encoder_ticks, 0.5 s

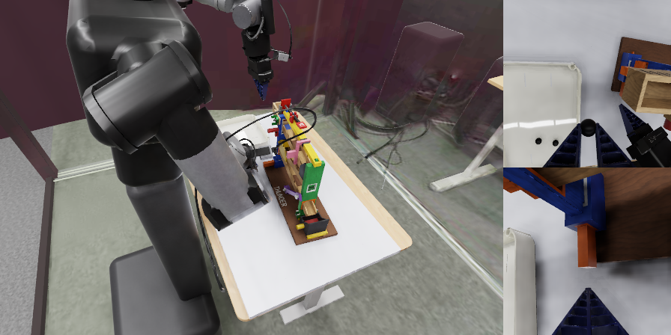R joints -30 -15 80 -88 19 54 28, 287 89 37, 61 34 -71, -11 -86 -51, 0. L joints -60 75 -59 -110 83 69 36, 368 219 239, 13 -17 -98, 4 -98 17, 16. Camera -19 -605 821, 26 64 -72, 92 -38 0
1702,1876,2959,1046,2264,2667,2367,0,1363,2902,1375,794,2994,2829,2457,16

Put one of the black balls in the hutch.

1702,1876,2959,1046,2264,2667,2367,0,1309,2846,1386,787,2986,2845,2476,0
